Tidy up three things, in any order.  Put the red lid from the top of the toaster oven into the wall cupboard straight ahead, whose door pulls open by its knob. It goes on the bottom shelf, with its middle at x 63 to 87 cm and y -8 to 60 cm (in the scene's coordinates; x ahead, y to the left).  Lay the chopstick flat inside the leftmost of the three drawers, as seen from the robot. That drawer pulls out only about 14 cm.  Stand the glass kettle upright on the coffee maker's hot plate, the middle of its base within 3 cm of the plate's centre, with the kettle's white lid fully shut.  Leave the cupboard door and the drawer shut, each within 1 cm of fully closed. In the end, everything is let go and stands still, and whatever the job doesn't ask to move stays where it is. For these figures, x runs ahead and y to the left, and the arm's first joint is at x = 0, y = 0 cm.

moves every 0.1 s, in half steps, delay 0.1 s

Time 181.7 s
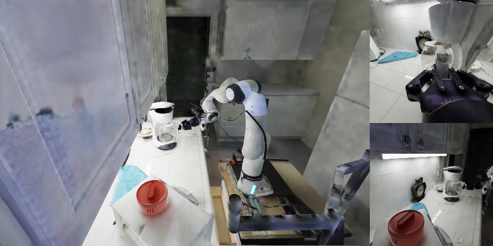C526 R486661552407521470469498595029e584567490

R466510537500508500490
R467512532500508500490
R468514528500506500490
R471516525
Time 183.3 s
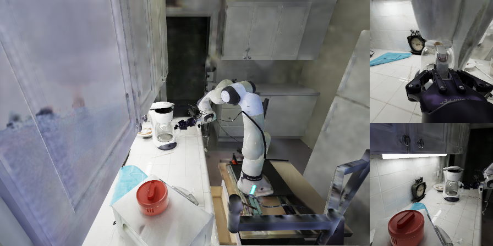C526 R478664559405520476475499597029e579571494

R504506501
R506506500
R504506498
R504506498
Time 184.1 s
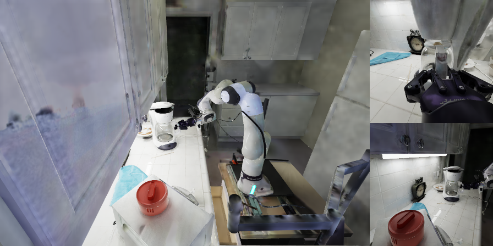C526 R479664560405520477476498597040e579571494

R580486508501498496506
R596476502500498494500
R576472489
R575460472498496490500
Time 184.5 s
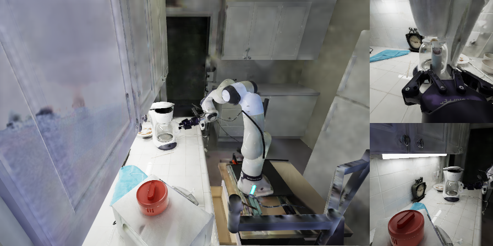C526 R488665565405523479477497597050e582570495

R571456456499494486500
R570454451498496482500
R554462460498498485500
R548466460497500486500
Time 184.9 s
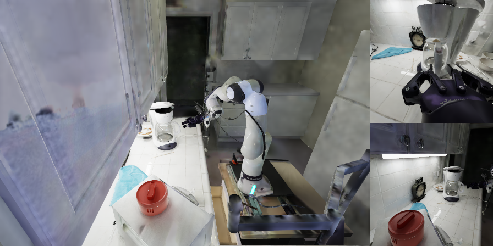C526 R496662564406527477475496597050e587567492

R544472462497500486500
R543480463497500483500
R538480467497500486500
R534480469497500486500
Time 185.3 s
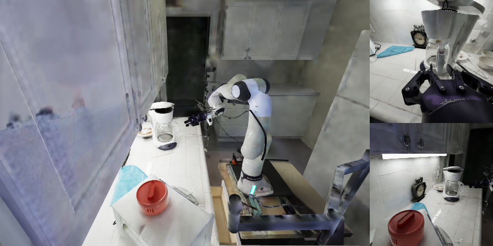C526 R501658561408533477475497597050e594564486

R530482471497500489500
R530484471497502489500
R529484472497502489500
R529486472497502489500
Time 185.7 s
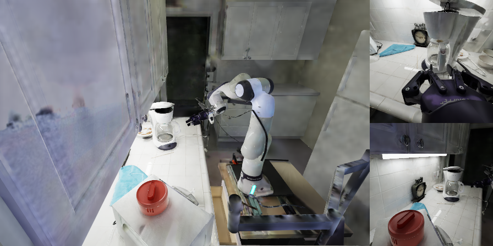C526 R504656560410537478475498597050e597562483

R523486475497500492500
R519490477497500494500
R515494478497500494500
R512496481496500496500
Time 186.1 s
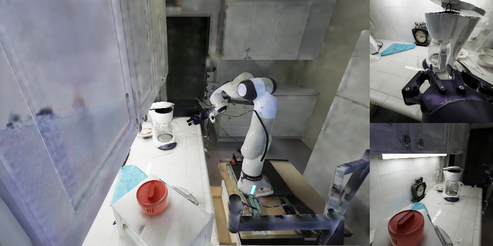C526 R506655559410539478475498597050e599561481

R512496481496500496500
R511496483496500496500
R509494484
R505494488
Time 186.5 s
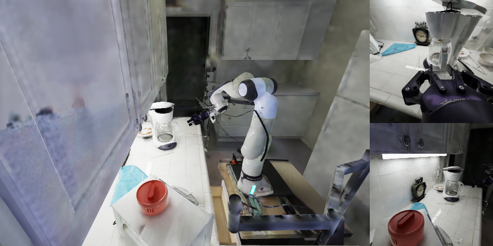C526 R507655558411539478475499597050e600561480

R503496491
R498498496
hold
R499504501
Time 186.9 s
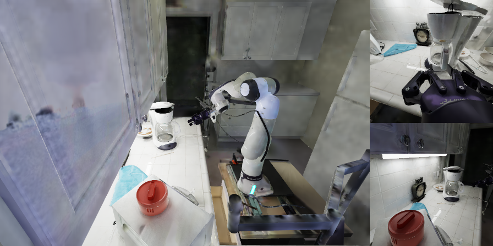C526 R508654556411540478476500597050e602561478

R499504504
R499504504
R499504504
R497506500503498497500e494500503
R494512489510490495500e494500503
R489524474518480492500e490500502
R481534455531466490500e489500500
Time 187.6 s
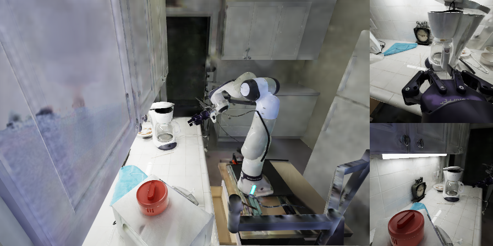C526 R508655555412542476474499596050e602561478

R477546440545452487500e484502499
R475556427556438487500e482502499
R477562419566426488500e479502497
R480564416572414490500e476502497
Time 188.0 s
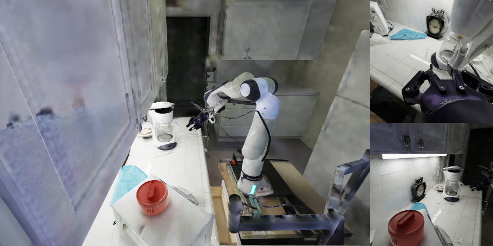C526 R506662545423554466451484586050e601561477

R484566417576402492500e474502495
R489564421581390496500e474502495
R490562428581380499500e473502494
R489556435581370501500e473502494
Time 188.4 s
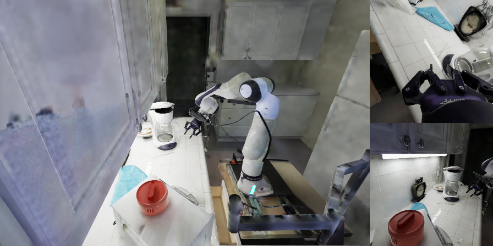C526 R505672532446573458417463542050e598560476

R487550444578364504500e471502493
R481544453574358506500e471502493
R476536458570354507500e473502491
R468528464565352506500e473504491
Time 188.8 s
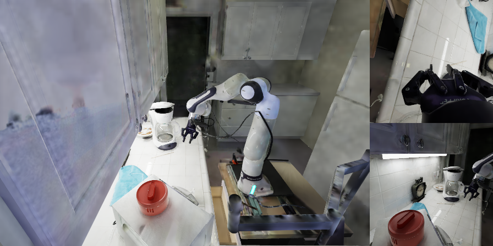C526 R504679523474590464414462466050e595560473

R461520469560354506500e473504491
R454514471554358504500e474504492
R449508472548364501500e474504492
R448504474542372498500e476504494
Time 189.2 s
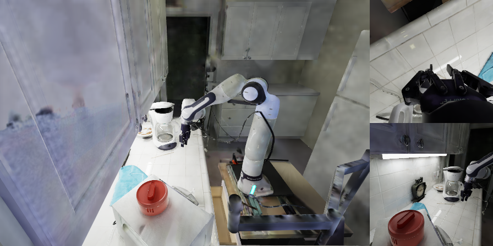C526 R499681517492598484462482409050e593560471

R448502474535382497500e476504494
R451500476530396498500e476504497
R455502480525412496500e477504498
R463502484520430496500e480504501
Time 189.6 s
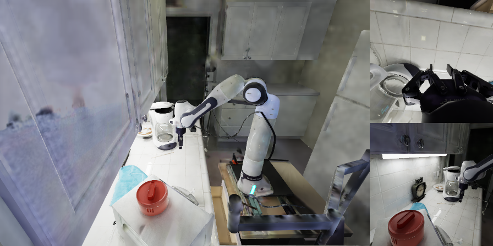C526 R492680512496600502516502401050e592560469

R473504491513450495500e480504504
R481508496504468496500e482504505
R489508503501480496500
R492510509500488497500
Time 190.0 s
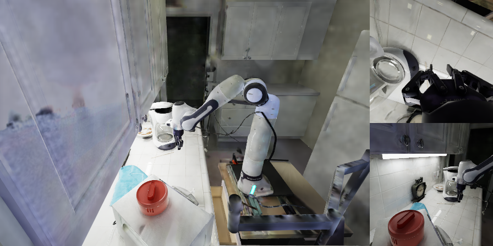C526 R489679510496600508538509408050e592560468

R492510509500490497500
R493510507498492496500
R495510506498494496500
R496506504
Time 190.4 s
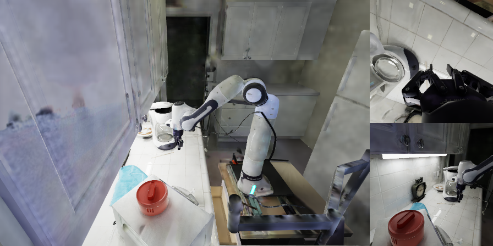C526 R488680510496600509541509409050e591561468

R499504501
hold
R504496498
R506496497
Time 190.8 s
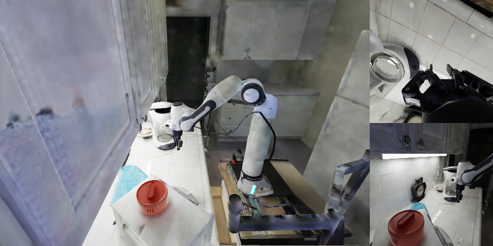C526 R487681511497600508543509410050e589561469

R506496497
R506496497
R506496497
R504496498
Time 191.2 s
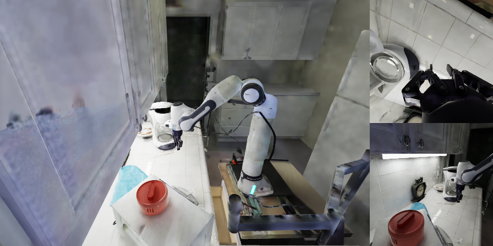C526 R487681511497600508543508410050e589561469

R503496497
R503496497
R503496497
R503498497
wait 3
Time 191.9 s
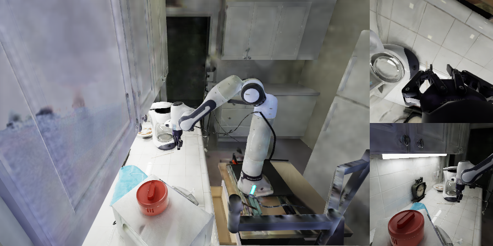C526 R487680511498600508543508410050e589561469

hold
hold
hold
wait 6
R478514512499500501474
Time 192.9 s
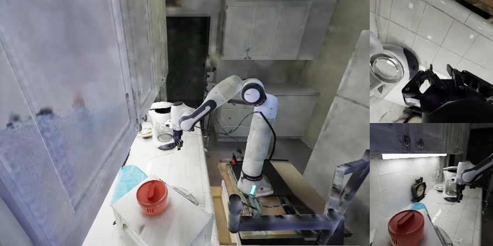C526 R488680510498600508542508410050e589561469

R458526524496500499474
R438540535493500499477
R421552544491498497486
R429550538494498497500
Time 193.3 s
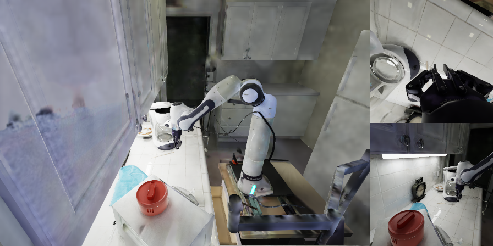C526 R486681511498600506541507409029e588561470

R433552536496496496500
R439550533497496497500
R444544530
R453544527497496497500
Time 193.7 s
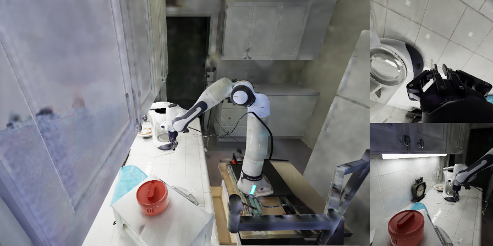C526 R479687515499600504541504409024e578565474

R463542523
R468540520
R474534517
R476532514
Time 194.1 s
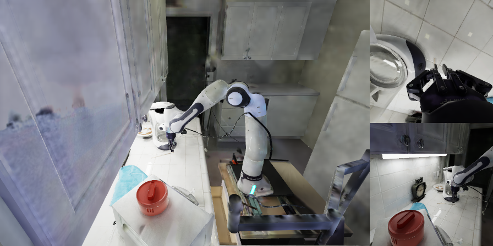C526 R476691517500600502541502409024e573568476

R476532514
R478532515
R478534515
R478530515
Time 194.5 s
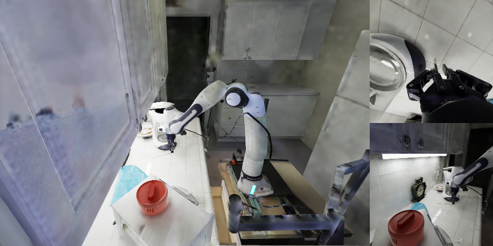C526 R476694517501600502541501409024e571569477

R479524513
R479520513
R479516513
R479514513
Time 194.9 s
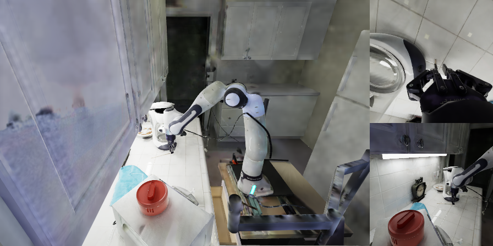C526 R476695517501600502541501409024e570569478

R479514513
R482514511
R486512509
R493508504
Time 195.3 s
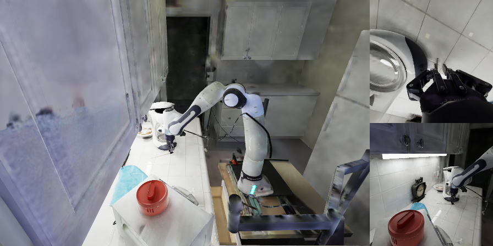C526 R474696518500600502542502409024e569570478

R497502503
hold
R501496496
R501496496
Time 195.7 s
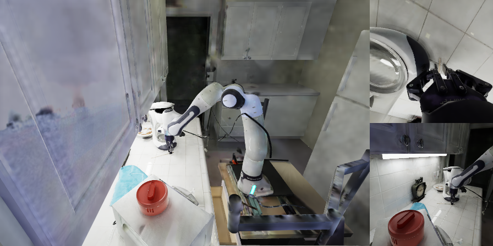C526 R473698519500600502543502410024e567571479

R504496496
R504496496
R504496498
R504496498
R504496498
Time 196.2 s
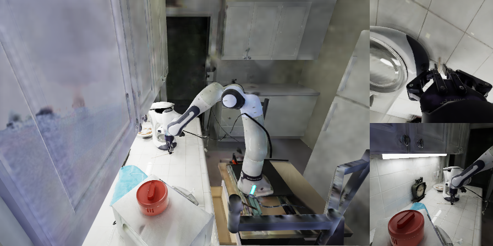C526 R473697519500600502543502410024e567571479

R504496498
R504496498
R504496498
R506498497
R506498497
R506500497
R506500497
R504500498
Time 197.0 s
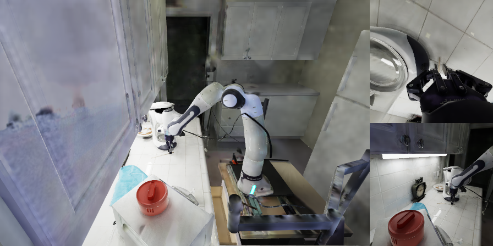C526 R473697519500600502543502410024e568571478

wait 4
R500504500
R500506500
R500510500
R500512500
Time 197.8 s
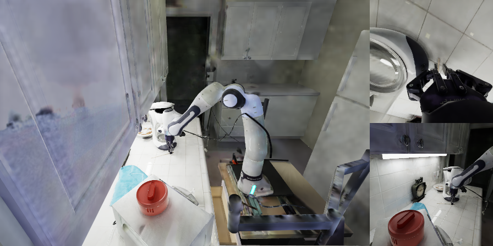C526 R474697519500600502543502410024e568570478

R497512500
R496514502
R493516502
R492516503
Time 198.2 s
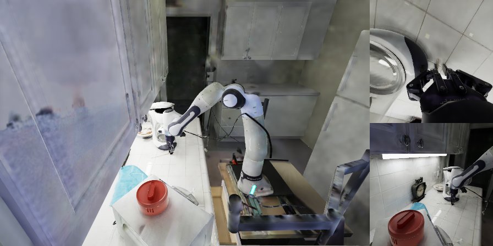C526 R474698519501600502543502410024e568570478

R492516503
R490514505
R487514505
R487512505
R487512505
R487512505
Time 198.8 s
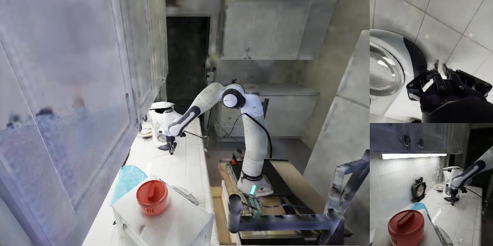C526 R475698518501600502543502410024e568571478

R490510505
R492510503
R492510503
R494510503500502500476
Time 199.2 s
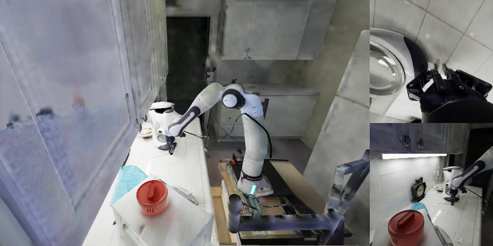C526 R474699519500600502543502410024e568571478

R494510503500502500476
R494510503500500500479
R499506501500500500488
R500504503
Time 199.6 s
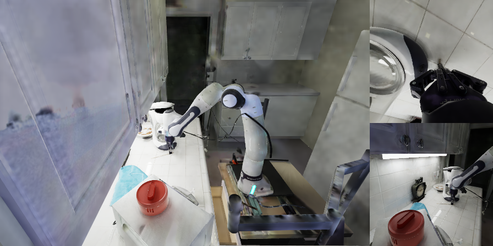C526 R474699518499600502542502409004e568571478

R500504503
R500504503
R500504503
R500504503
R500504503
R500504503
R500504503
R500504503
R500504503
R500504503
R500504503
R500504503
R500504503
R500504503
R500478503
R501450501
R501422501
R504398498
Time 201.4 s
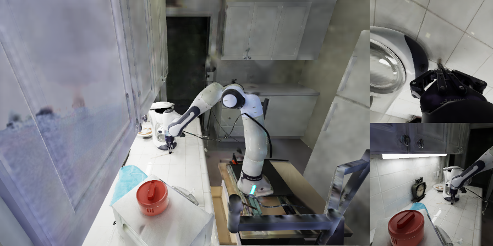C526 R473698519499600503542503409004e568570478

R524380495498502496496
R542372490498504496496
R573390489497508494496
R599412488498512493496
